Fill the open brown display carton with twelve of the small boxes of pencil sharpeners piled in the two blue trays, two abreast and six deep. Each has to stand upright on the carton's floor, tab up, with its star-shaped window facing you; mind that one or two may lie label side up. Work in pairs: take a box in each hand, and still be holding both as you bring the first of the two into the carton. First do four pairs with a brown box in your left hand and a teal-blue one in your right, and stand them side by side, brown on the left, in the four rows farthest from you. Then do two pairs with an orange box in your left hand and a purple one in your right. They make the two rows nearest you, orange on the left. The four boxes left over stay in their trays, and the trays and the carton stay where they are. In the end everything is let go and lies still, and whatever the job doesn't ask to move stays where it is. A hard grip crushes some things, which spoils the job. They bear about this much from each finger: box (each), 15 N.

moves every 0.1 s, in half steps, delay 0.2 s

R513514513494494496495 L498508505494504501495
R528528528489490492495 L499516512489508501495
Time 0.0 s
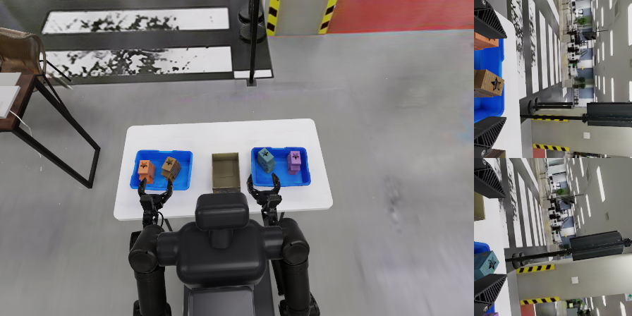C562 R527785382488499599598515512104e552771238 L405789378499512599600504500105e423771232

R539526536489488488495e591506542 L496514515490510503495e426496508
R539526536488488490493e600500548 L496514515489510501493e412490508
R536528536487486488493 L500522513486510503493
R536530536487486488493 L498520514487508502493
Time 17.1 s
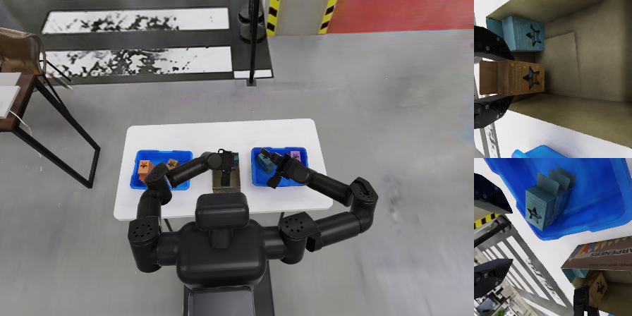C562 R538807417467565569418444514069e608727314 L477829420482584552402482495050e421753343

L499508507
L502504504
hold
L503500501499502498514
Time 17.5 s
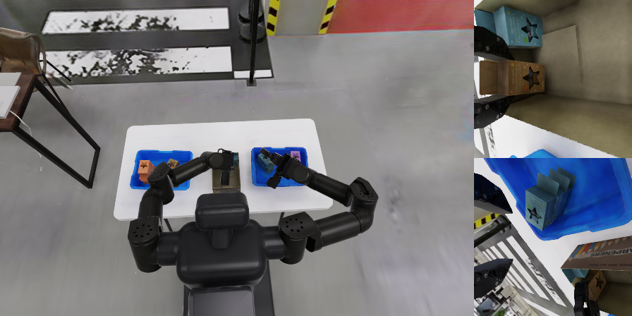C562 R538807417467565569418444514069e608727314 L476831422481583552402482495050e423752344

L504498503499502498507
L501494502
L500490500
R503502496496506509500 L500472500
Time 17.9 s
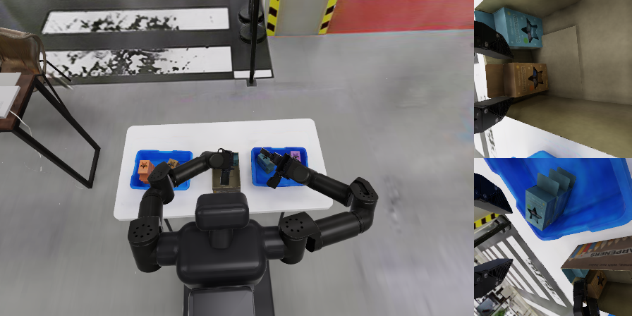C562 R538807417467565569418444514069e608727314 L476831422482584552402482495058e422752344

R504504496493512517500 L501456502
R507504496494514519500 L499438503504490491500
R507504496494514519500 L498428501509480482500
R505504497495510512500 L499448498507484483500
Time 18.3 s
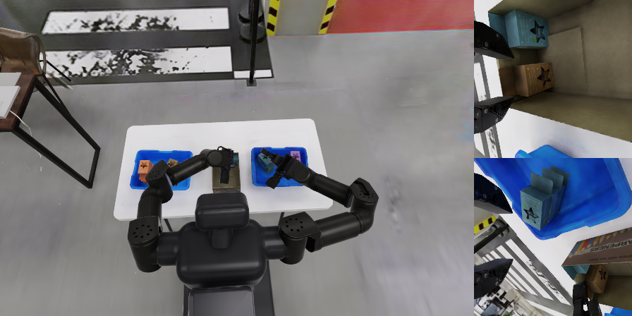C562 R538807416465564568426437522069e608727313 L476823422482583552402483492057e419751344

R506502499496508511500 L478466487507486483500
R506500499495510516500 L451470478508482480500
R508502498496510513500 L449476479507484483500e429508471
R511502499494512514500 L464486482507482478500e443514468
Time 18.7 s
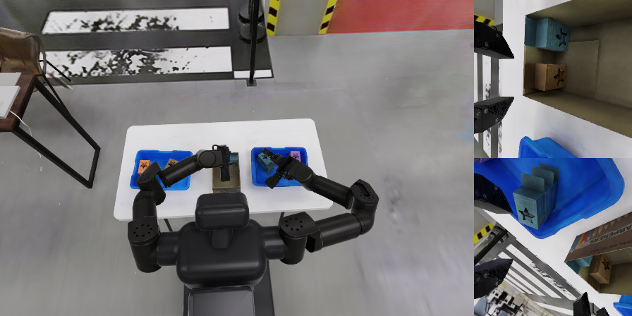C562 R539808415463563568435430530069e609728312 L470813420485582555403497478057e410753341

R509504495491514518500 L466496481510478475500
R510504497492516520500 L461504480509474473512
R507504496492516520500 L463504481508474471512
R507504496492514520500 L464504482508476471510
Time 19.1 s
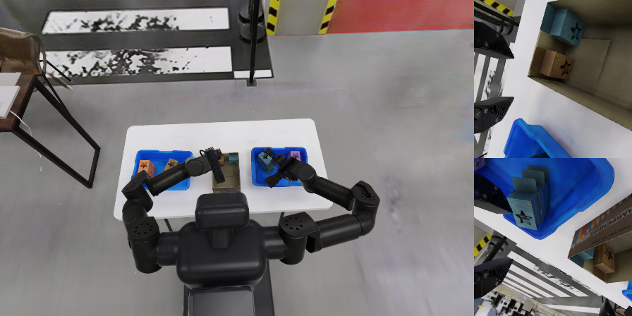C562 R540809414462563568447425540069e609728311 L462811417489581558409515462060e398757332

R509502495492514520500 L461506481509476473500
R512504496492514520500 L461506481508474471500
R510504497492514520500 L461506480508474471500
R510506497490514521500 L460506482506476472500
